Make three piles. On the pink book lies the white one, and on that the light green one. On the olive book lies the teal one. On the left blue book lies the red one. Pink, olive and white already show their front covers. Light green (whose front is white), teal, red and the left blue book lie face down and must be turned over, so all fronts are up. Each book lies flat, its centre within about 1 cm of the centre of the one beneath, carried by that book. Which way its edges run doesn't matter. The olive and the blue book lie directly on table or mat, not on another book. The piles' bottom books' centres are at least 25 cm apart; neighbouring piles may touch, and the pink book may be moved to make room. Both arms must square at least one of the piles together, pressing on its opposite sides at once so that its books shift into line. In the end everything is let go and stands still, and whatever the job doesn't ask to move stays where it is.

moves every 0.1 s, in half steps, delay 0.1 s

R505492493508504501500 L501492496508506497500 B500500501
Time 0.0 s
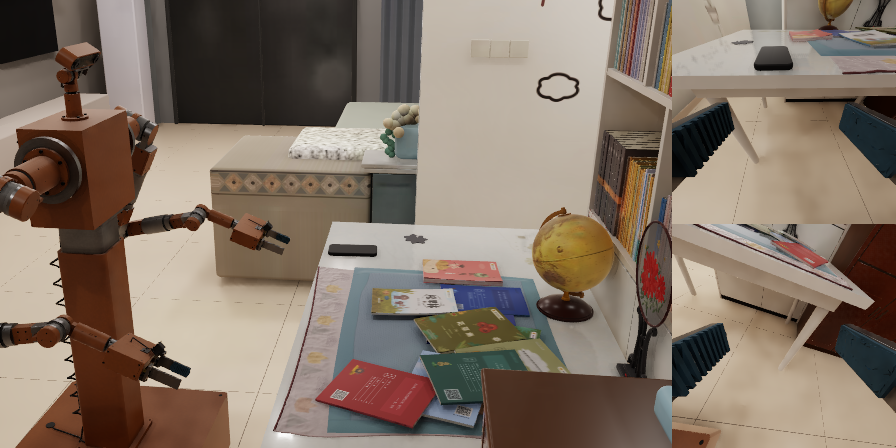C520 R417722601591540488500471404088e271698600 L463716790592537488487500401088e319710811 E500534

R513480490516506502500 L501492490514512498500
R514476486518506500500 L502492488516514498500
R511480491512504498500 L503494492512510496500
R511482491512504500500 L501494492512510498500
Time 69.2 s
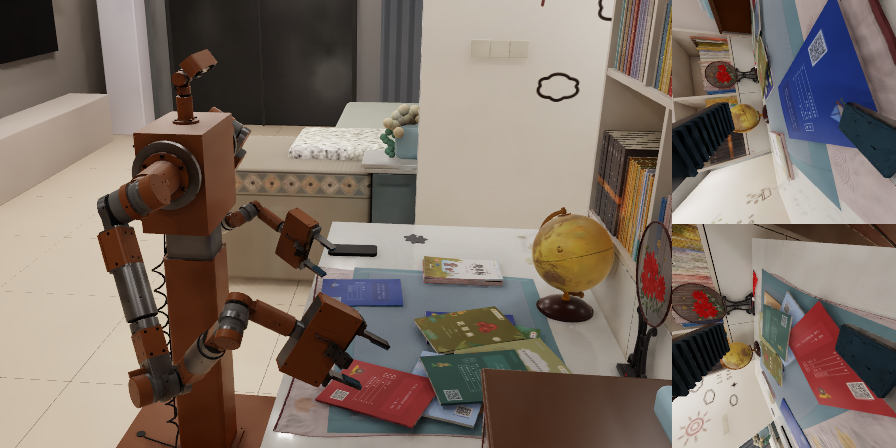C520 R522681549582554519447584488088e421700566 L499700719575537445471593522088e389709803 E500552

L519496492
L519496492500500502500e526510479
L523500489502500504500e533512472
L527496489502500504500
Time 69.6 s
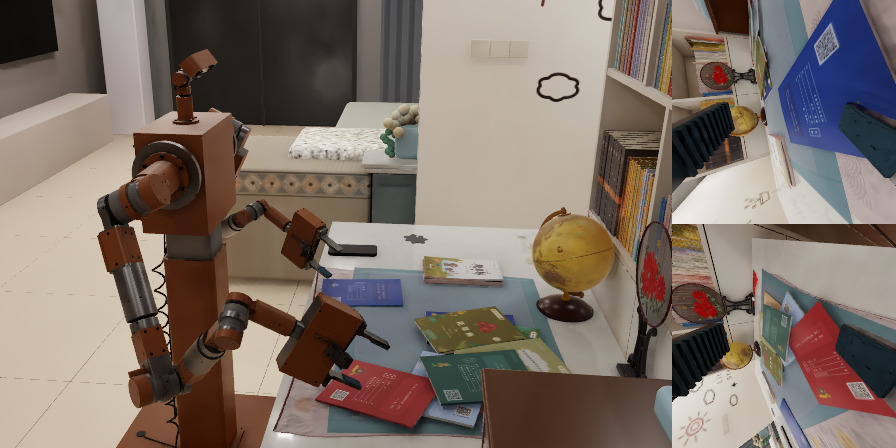C520 R522681549582554519447584488088e421700566 L503700717573539444469592524088e397712800 E500552

L527496489
L527496489502502502500
L527500489
L529496488502500502500e535506473
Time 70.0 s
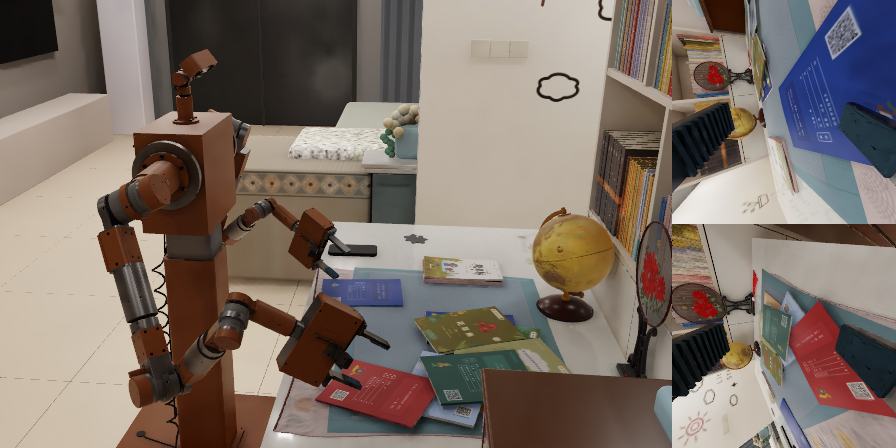C520 R522681549582554519447584488088e421700566 L509699714572542444467591526088e406714796 E500552

L519498492e525504475
L519496492500500502500
L523500491502500504500
L527498489502500504500
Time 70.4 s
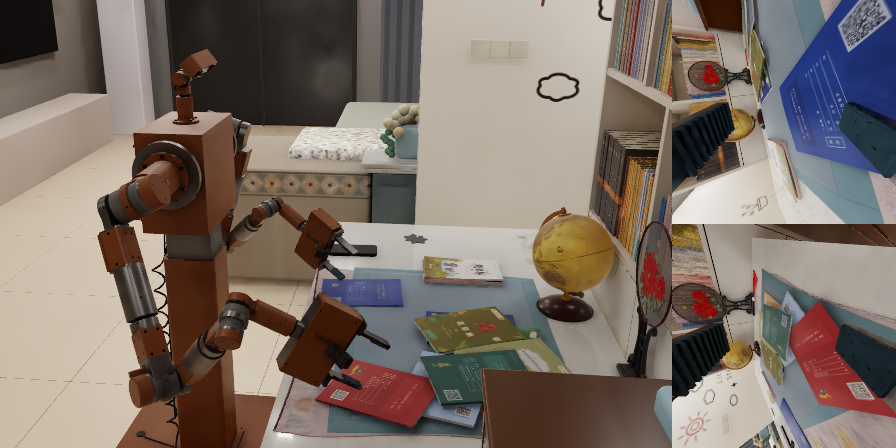C520 R522681549582554519447584488088e421700566 L514700712571544445465590527088e413715792 E500552

L527496489502502502500
L527496489502502502500
L527498489
L525498489502500502500
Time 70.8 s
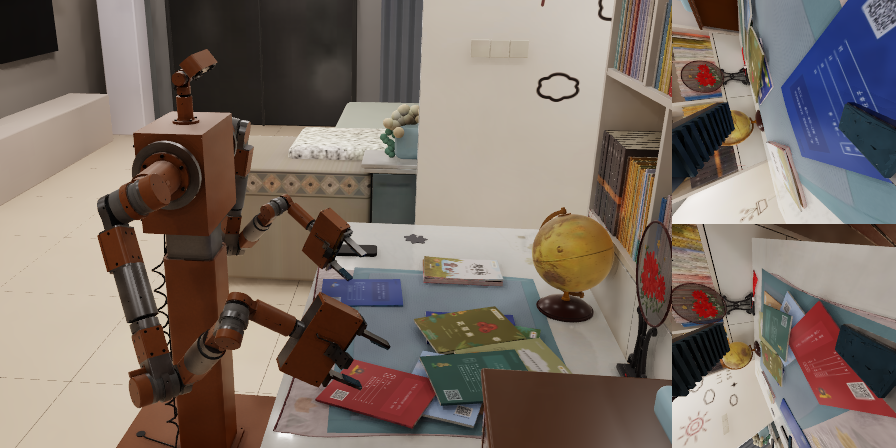C520 R522681549582554519447584488088e421700566 L519699710569547445464588529088e421715789 E500552

L519500494
L517496494502500502500
L517498494
L517498492500500502500
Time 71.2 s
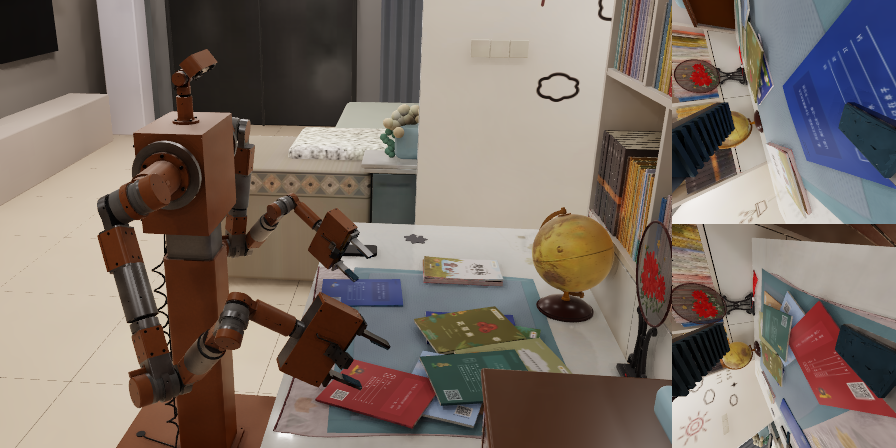C520 R522681549582554519447584488088e421700566 L523699708569549446462587531088e428715787 E500552

L515500494
L515498494502500502500
L513500494
L511498495
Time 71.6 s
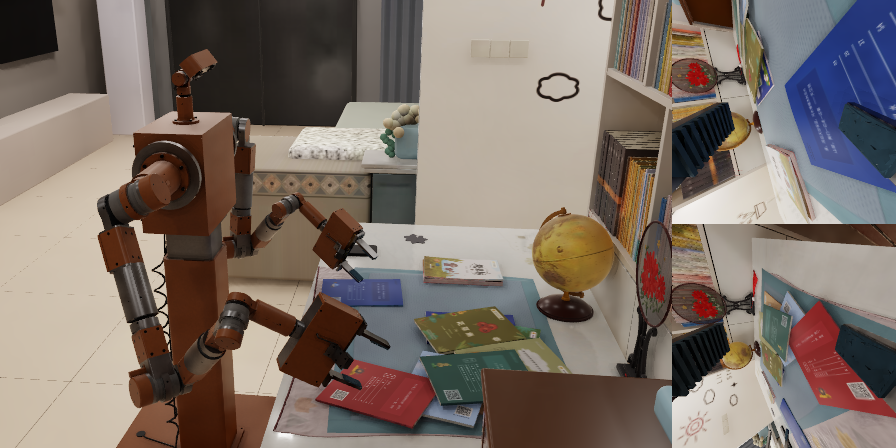C520 R522681549582554519447584488088e421700566 L527700707568551447461586532088e432714785 E500552

L510500497500500502500
L508500497
L508498497
L508498497502502502500
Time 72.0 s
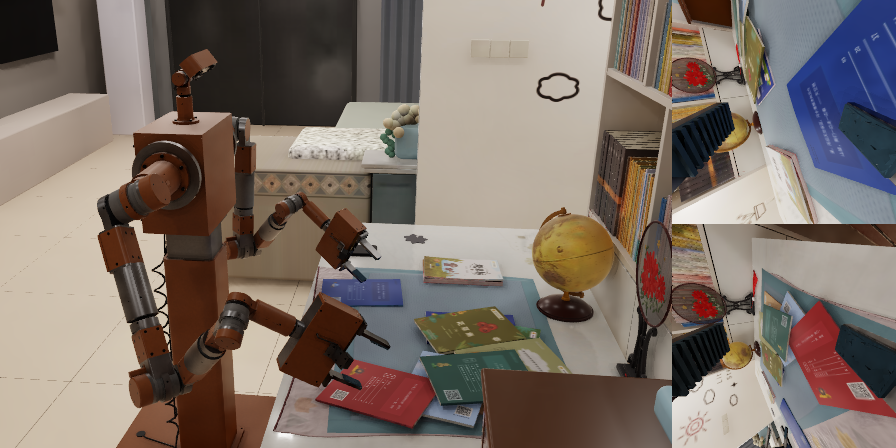C520 R522681549582554519447584488088e421700566 L528699706567551447460586532088e435714784 E500552

L508500497
L510498497
L507500495
L506500497
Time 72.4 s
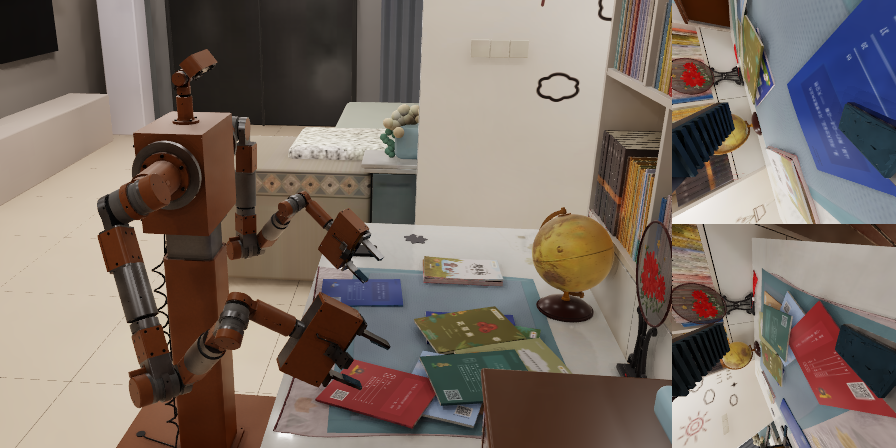C520 R522681549582554519447584488088e421700566 L530700705566553447459585533088e437713783 E500552

L506500497
L508498497500500502500
L508498497
L508498497
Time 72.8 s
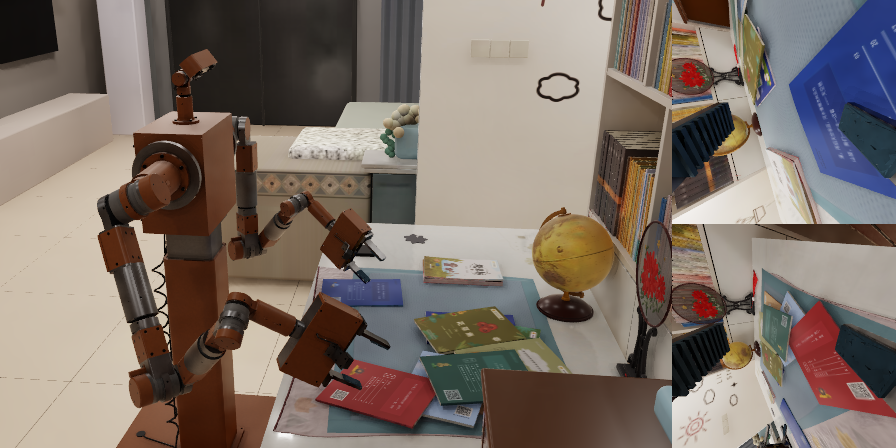C520 R522681549582554519447584488088e421700566 L531699704566553447459585533088e439713783 E500552

L506500497
hold
hold
hold
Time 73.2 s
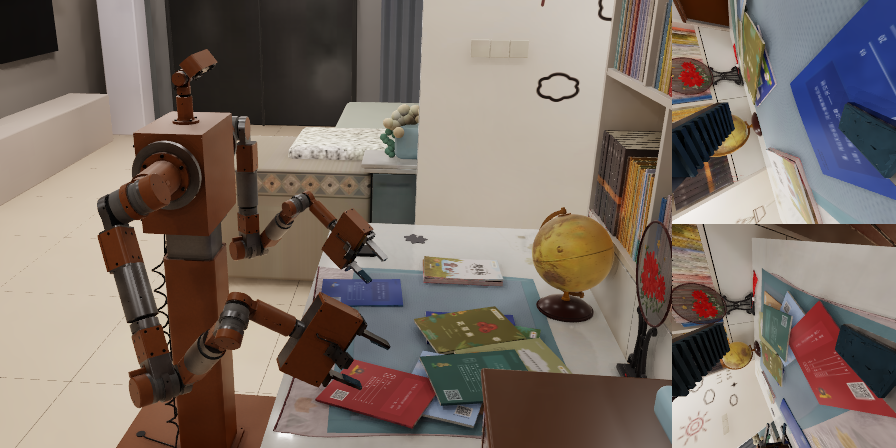C520 R522681549582554519447584488088e421700566 L532699704566553447459585534088e440713782 E500552

hold
L500508500502500502500
L498514500
L498512500
L500512500
L500512500
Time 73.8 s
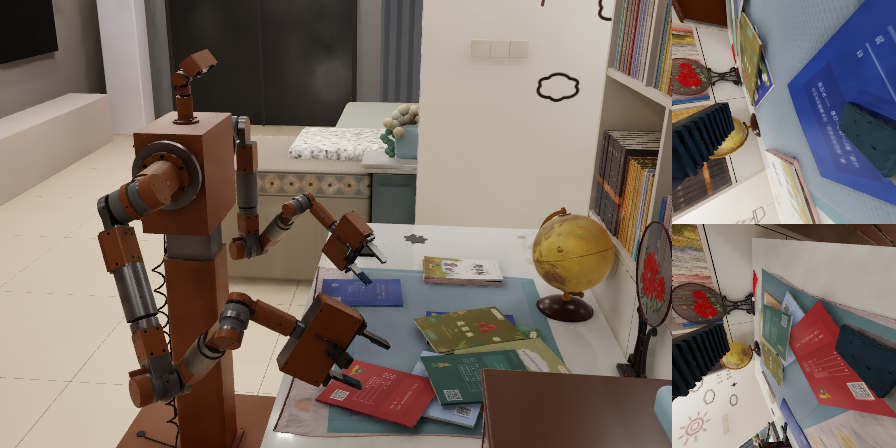C520 R522681549582554519447584488088e421700566 L532701704566554447459584534088e440713783 E500552

L498512500
L500510500
L500508502
L500508500
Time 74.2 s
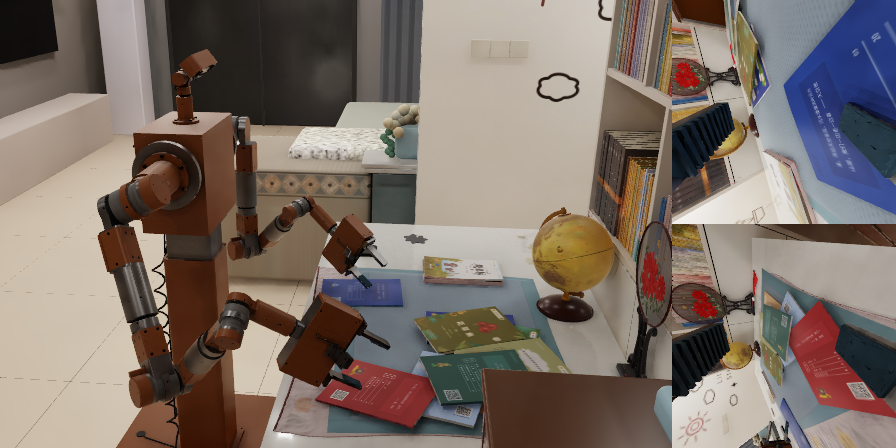C520 R522681549582554519447584488088e421700566 L532703704566554447459584534088e438713783 E500552

L500510500
L500508500
L498506500
L498506500
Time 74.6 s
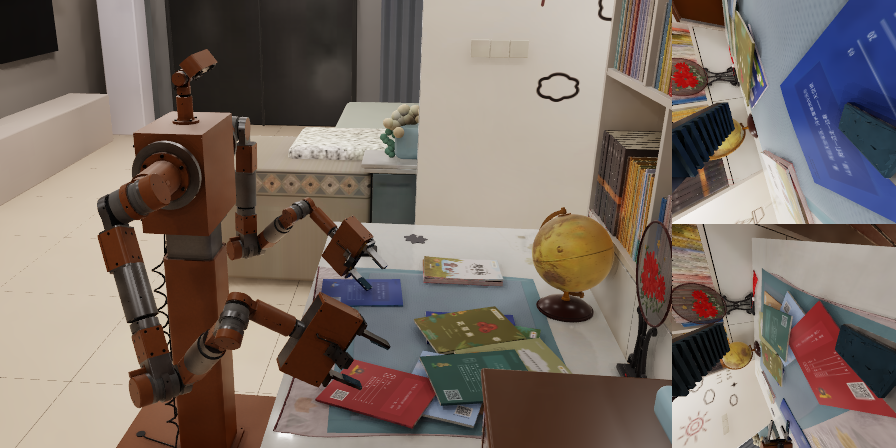C520 R522681549582554519447584488088e421700566 L532705704566554447458584534088e437713784 E500552

L500506500
L500508502
L500508502
L500508500
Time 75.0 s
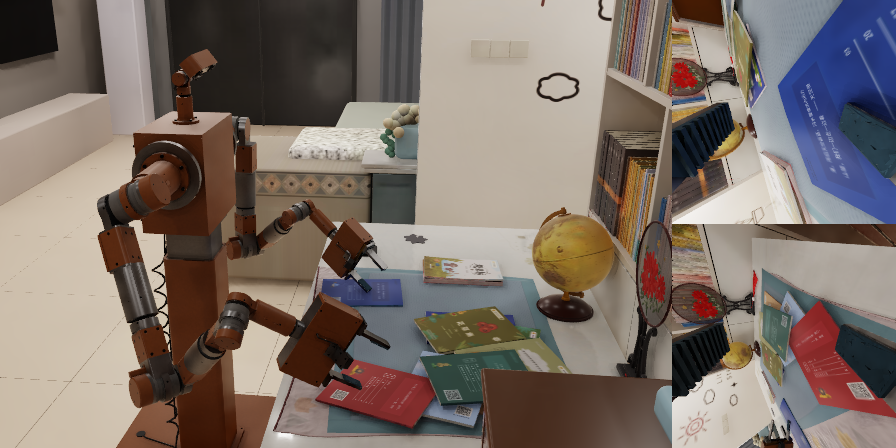C520 R522681549582554519447584488088e421700566 L532706704566554447459584534088e437714785 E500552

L500508500
L500504500
hold
hold
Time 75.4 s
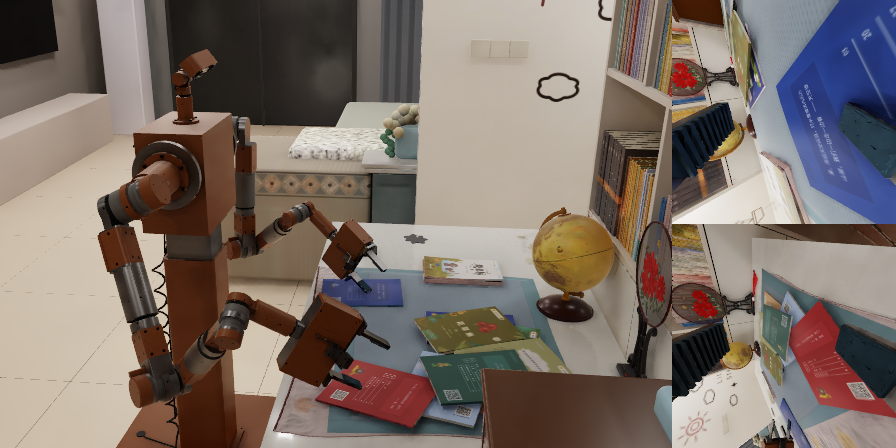C520 R522681549582554519447584488088e421700566 L532707703566553447459585534088e436714785 E500552

hold
L492506503
L484510504
L476508505
L472506505
L470506506
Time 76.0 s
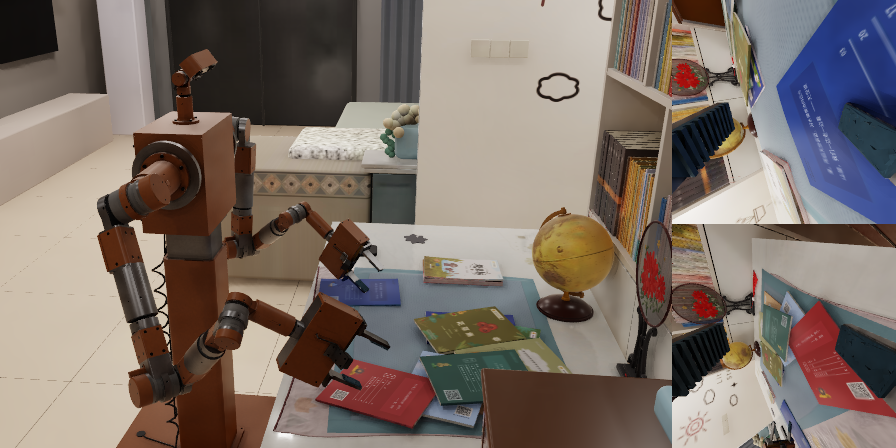C520 R522681549582554519447584488088e421700566 L530707705567552447460585534088e432714786 E500552

L470504506
L476504505
L476504505
L472504505
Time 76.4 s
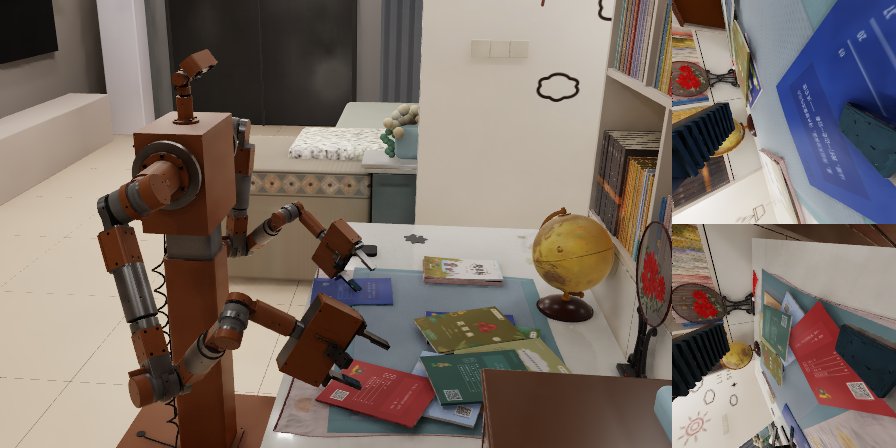C520 R522681549582554519447584488088e421700566 L524707706567552447460585534087e427715787 E500552

L470506506
L470506506
L474506505
L474506505
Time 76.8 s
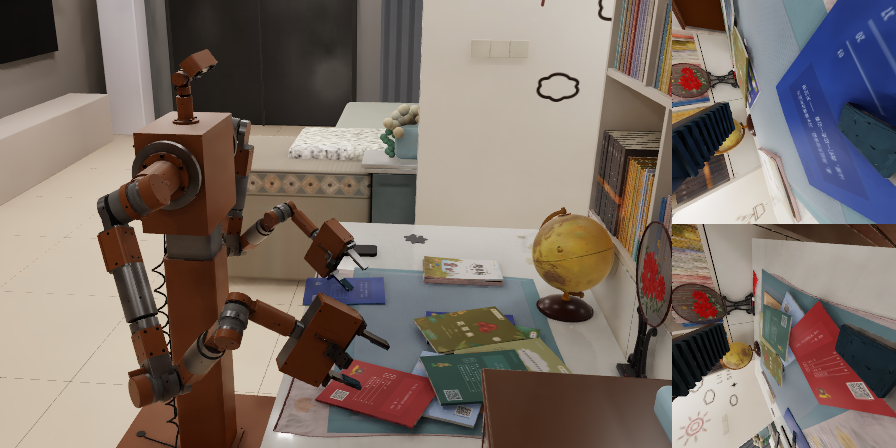C520 R522681549582554519447584488088e421700566 L519707707567552447460585534087e421715788 E500552

L472504505
L470504506
L470506506
L476504503e468498490
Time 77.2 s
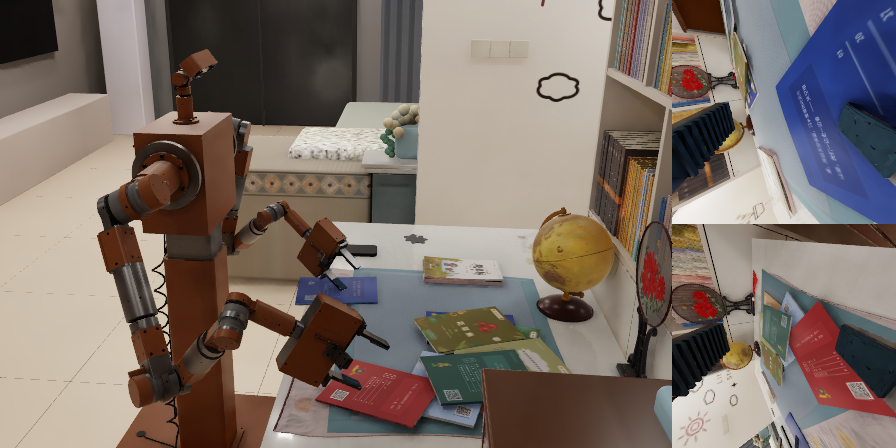C520 R522681549582554519447584488088e421700566 L514707708567552447460585534087e416715788 E500552

L474504503e466498488
L472504505
L470506506
L470506506
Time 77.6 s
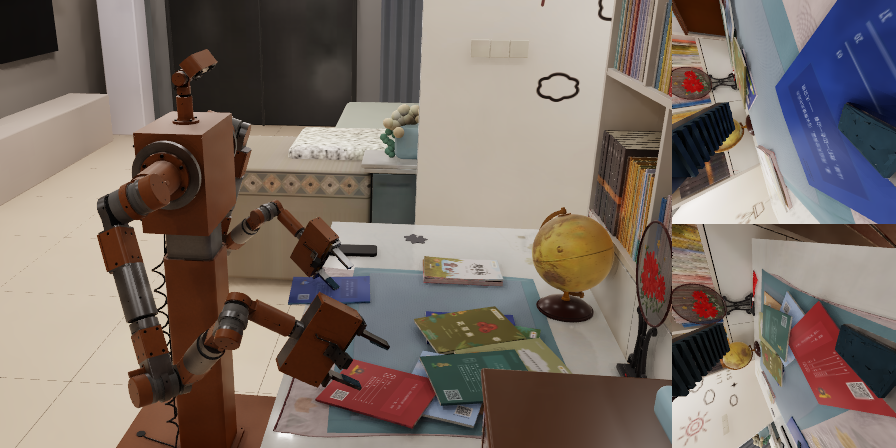C520 R522681549582554519447584488088e421700566 L508707709567552447460585534087e409715788 E500552

L474506503e464494488
L486492502e479496474
L492482501
L496476501
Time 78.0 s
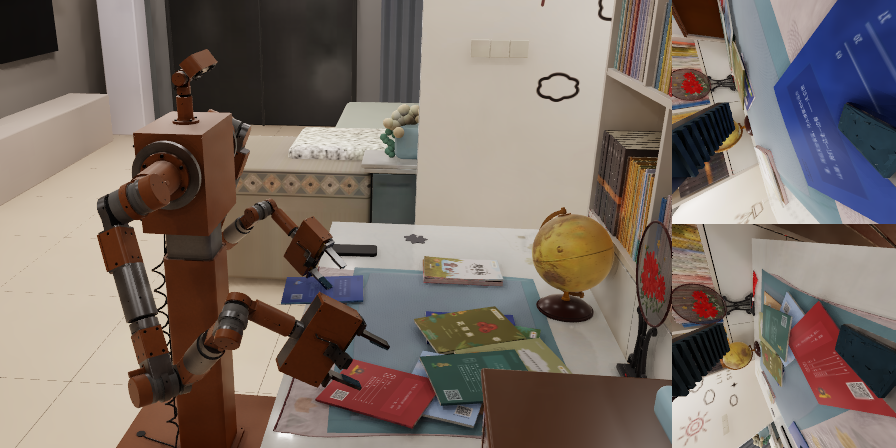C520 R522681549582554519447584488088e421700566 L504707710566554447459584534087e403714786 E500552

L489482505498498498500
L481492510497498494500e448490501
L475500513495498495500e435486508
L473502513496498497500
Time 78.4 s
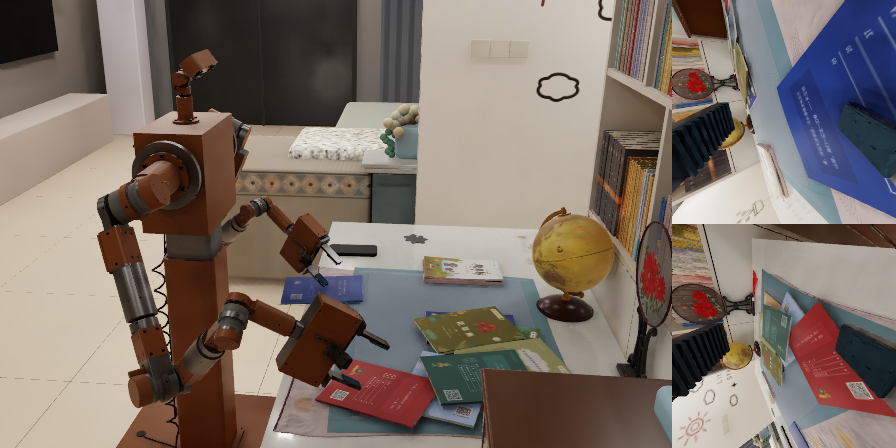C520 R522681549582554519447584488088e420700566 L501705711567551447460586533088e398713785 E500552

L471502514498498496500
L473498513495498495500
L477500513
L477502513498500496500e447478511
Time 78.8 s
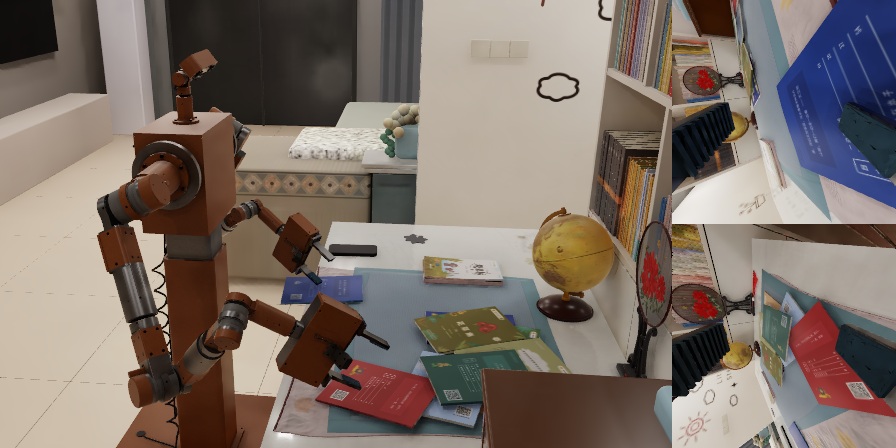C520 R522681549582554519447584488088e420700566 L496705714570547447463588530088e386709789 E500552

L477500513497498494500e437472512
L474504515496496497500
L473504513495498495500
L473504513497498494500
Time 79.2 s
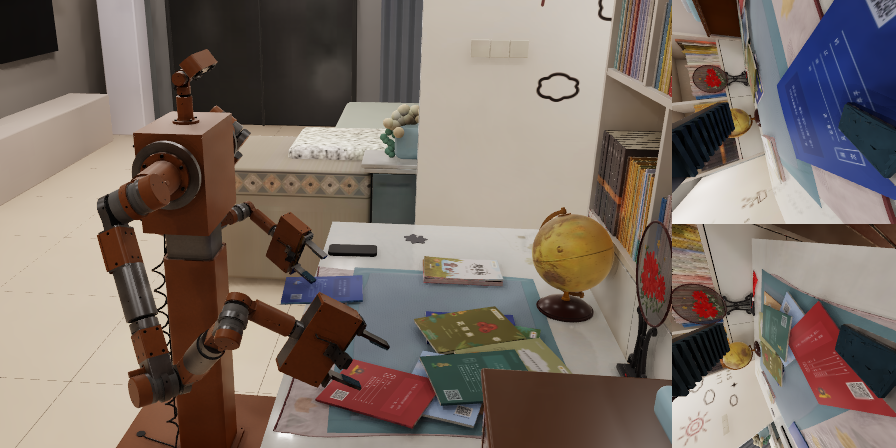C520 R522681549582554519447584488088e420700566 L491704717573542446467591526088e375704793 E500552

L473504513498498496500
L473504513496498497500
L477502511
L477504513498500496494
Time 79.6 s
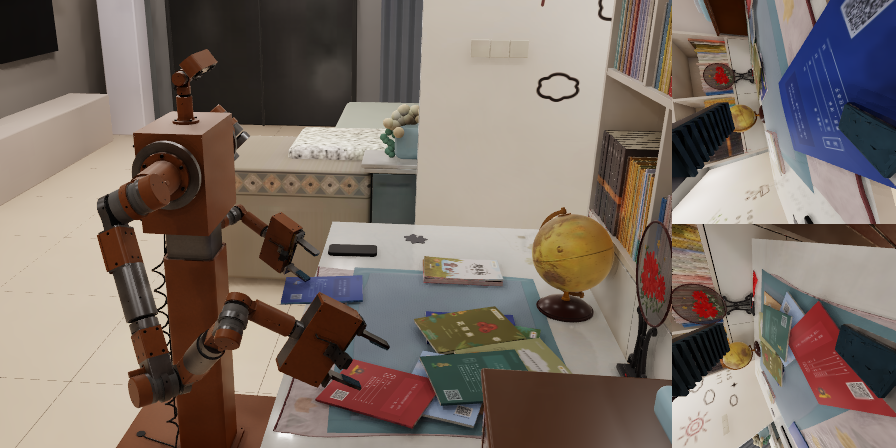C520 R522681549582554519447584488088e420700566 L486704720575538446470593523088e364698798 E500552

L476502515495498495494
L474504515498498496500
L473504513498498496500
L473502513495498495500
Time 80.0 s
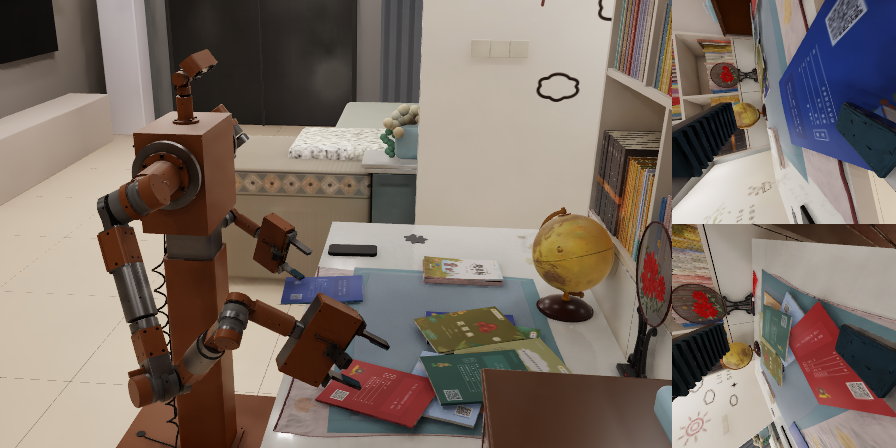C520 R522681549582554519447584488088e420700566 L481704723578533446474595520083e356691801 E500552

L474504515495498495500
L476504515498498496500
L479504513498498498500
L481502510498498496500
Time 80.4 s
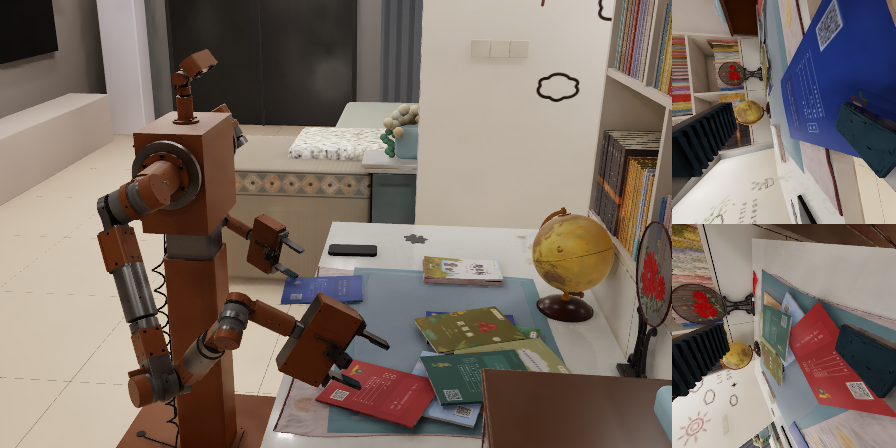C520 R522681549582554519447584488088e420700566 L476704726580528446478596517083e347682802 E500552

L481502510
L483502510498498498500
L485502510498498496500
L487502508498498496500
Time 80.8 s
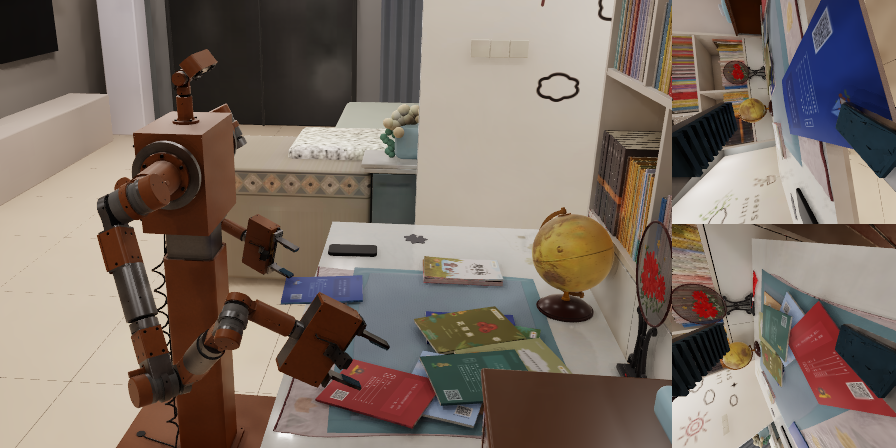C520 R522681549582554519447584488088e420700566 L473704728581524447481597515083e342676801 E500552

L489500507
L489502507498500498500
L491500505
L493500505500498498500
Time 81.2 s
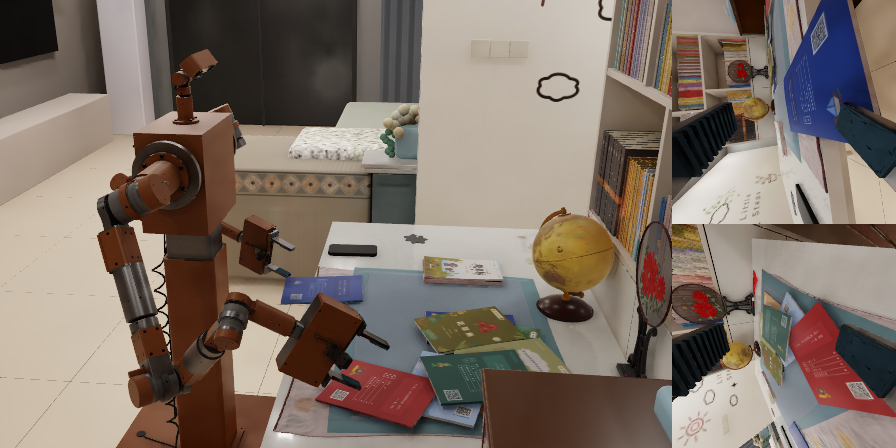C520 R522681549582554519447584488088e420700565 L470704729582522447482598513083e339672800 E500552

L493500505
L493502505
L492500503498500498500
L492500503
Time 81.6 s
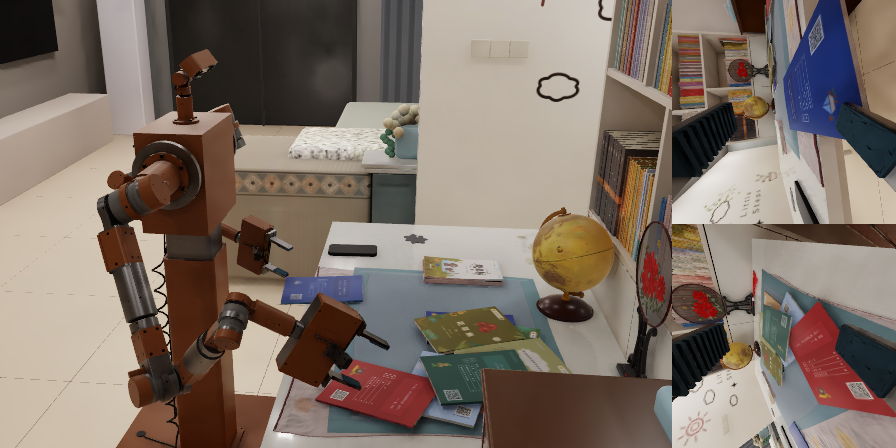C520 R522681549582554519447584488088e420700565 L468704730582520447483598512083e337669799 E500552

L495500505
L495500505500500498500
L492500503e490486485
L492500503500498498500e490486485
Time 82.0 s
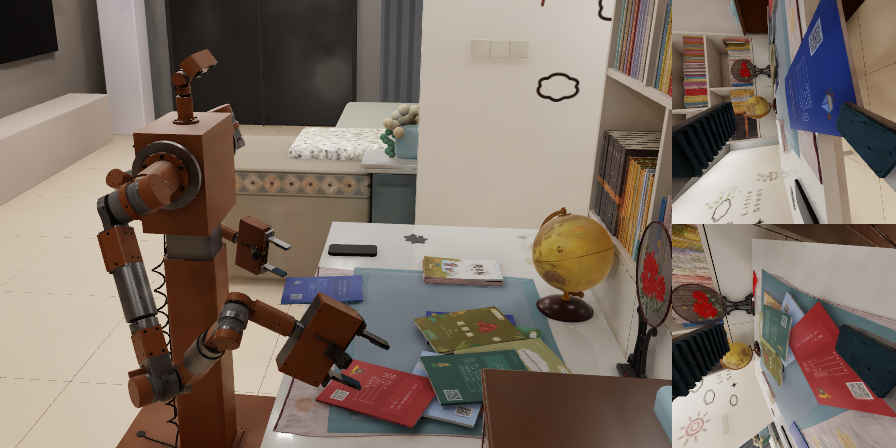C520 R522681549582554519447584488088e420700565 L467704731583519447485598511083e336667799 E500552

L495502505
L494500503498500498500
L494500503
L496500502
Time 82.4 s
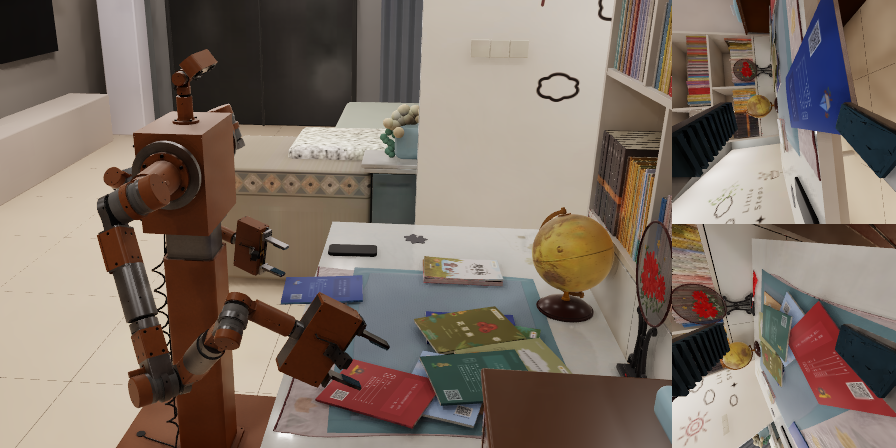C520 R522681549582554519447584488088e420700565 L466704732583517447486598510083e334665797 E500552

hold
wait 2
L498510498
L496522497500498498500
L495526495
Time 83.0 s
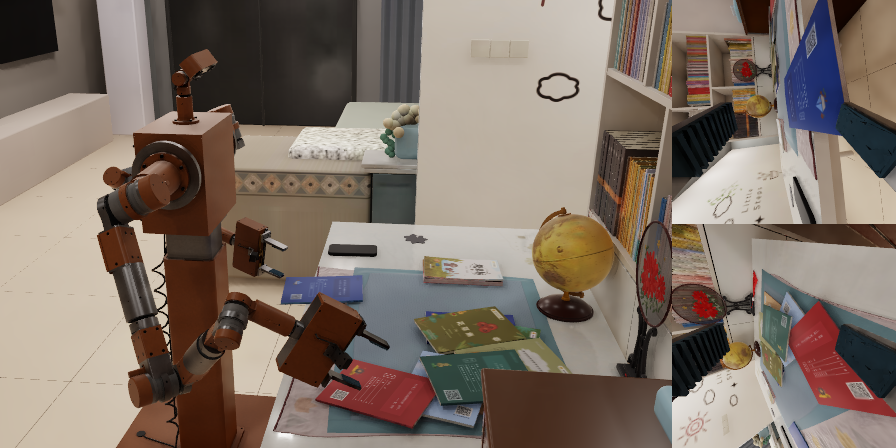C520 R522681549582554519447584488088e420700565 L465706731583517447486599510083e334665796 E500552

L495528495500496500500
L496522497
L503520496
L511522493
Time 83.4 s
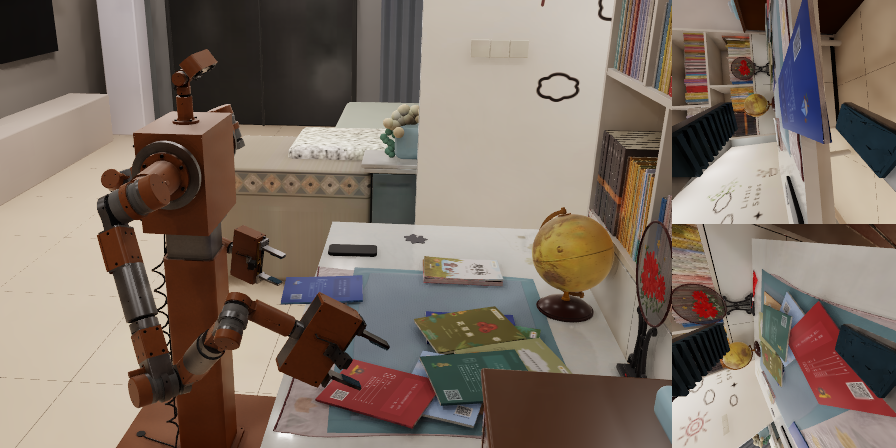C520 R522681549582554519447584488088e420700565 L464711730584517449486599509083e334665791 E500552

L513520492
L519510490
L522504485
L523504487
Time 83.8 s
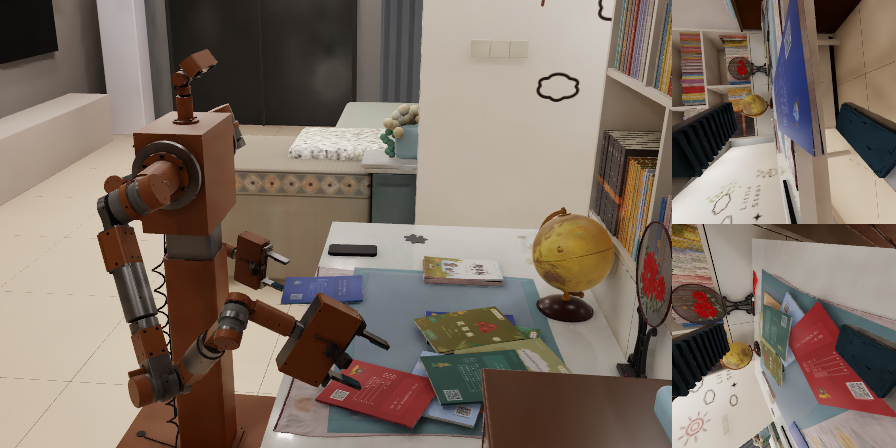C520 R522681549582554519447584488088e420700565 L467715729584517449486599510083e336669789 E500552

L523504487
L524502485
L523502487
L511488493
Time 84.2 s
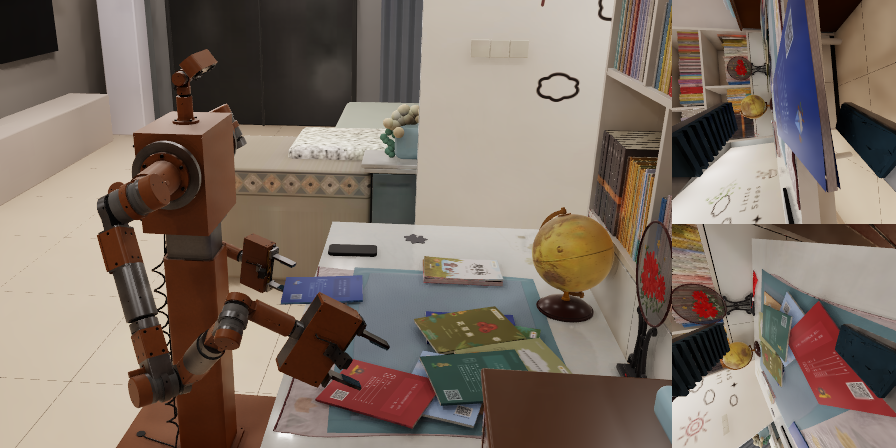C520 R522681549582554519447584488088e420700565 L472716726584517449486599510083e340674788 E500552

L502476498
L500472502
L500484500
L498484500
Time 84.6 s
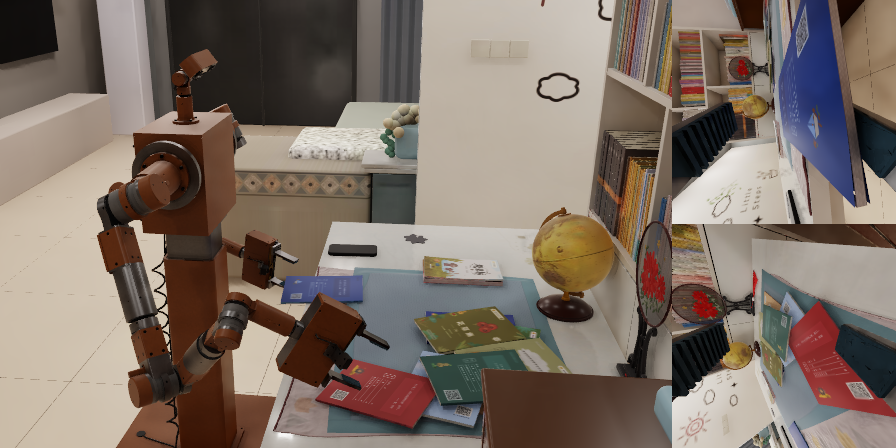C520 R522681549582554519447584488088e420700565 L473712725584517449486599510083e340675788 E500552

L498476500
L498472500
L498484500
L500496500500500500460
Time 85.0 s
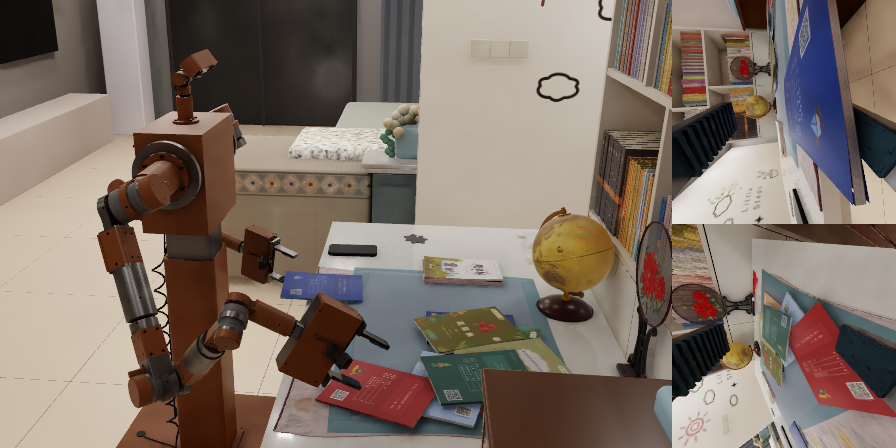C520 R522681549582554519447584488088e420700565 L473708725584517449486599510083e339674789 E500552

L500500500500500500460
L500498500500500500460
L500498500500500500460
L500500500500500500460
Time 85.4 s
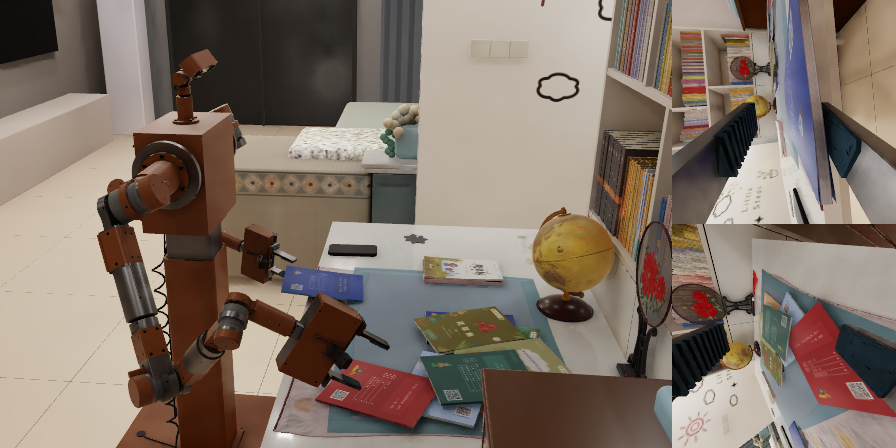C520 R522681549582554519447584488088e420700565 L473707725584517449486599510042e339673789 E500552

L500500500500500500465
L500500500500500500477
L500500500500500500489
L500498500500500500495
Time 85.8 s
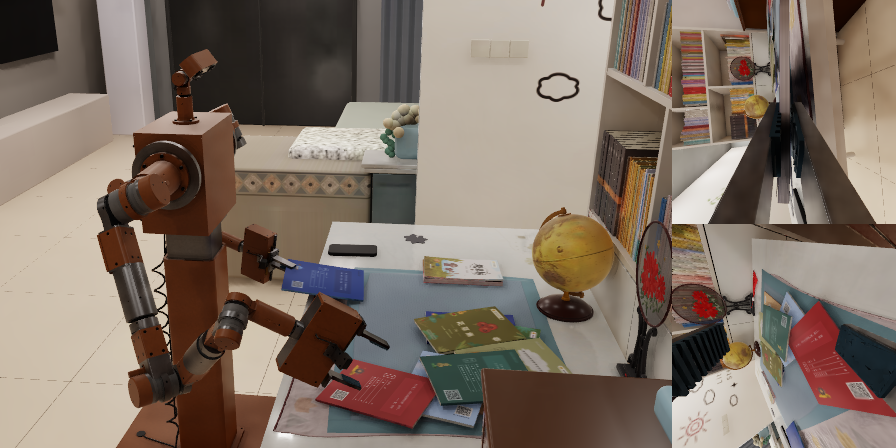C520 R522681549582554519447584488088e420700565 L473708725584517449486598510006e339673790 E500552

L500500500500500500495
L500500500500500500495
L500488500
L500476500
L500472500
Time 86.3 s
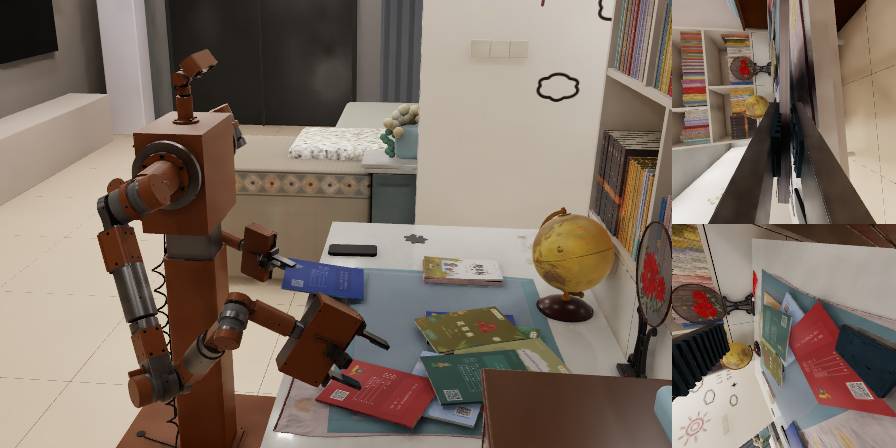C520 R522681549582554519447584488088e420700565 L473706725584517449486598510006e339673790 E500552

L500472500
L500476500
L500488500
hold
